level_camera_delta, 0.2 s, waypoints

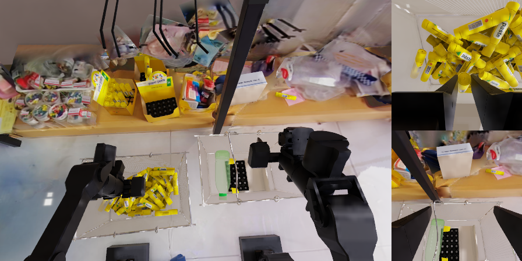R 220 491 159, -5 68 73, 100 3 4, 86. L -257 698 33, 1 99 -11, 100 -1 7, 15. Camera 814, 0 93 36, 100 0 0

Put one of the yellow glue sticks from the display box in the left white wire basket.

R500500500 L500500500500500500496
